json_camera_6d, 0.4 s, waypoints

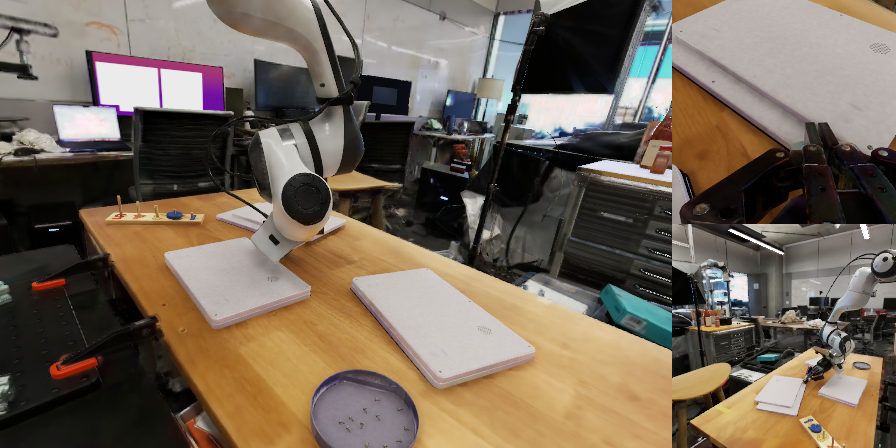R -103 20 809, -19 16 97, 98 2 19, 2. Camera 333, 8 -94 -34
{"arm": {"position": [-0.103, 0.020, 0.809], "rotation": [-0.006, -0.987, 0.161, 0.982, 0.024, 0.187], "gripper": 0.002}}

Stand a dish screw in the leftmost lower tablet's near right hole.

{"arm": {"position": [-0.103, 0.022, 0.809], "rotation": [-0.001, -0.991, 0.137, 0.982, 0.025, 0.187], "gripper": 0.000}}
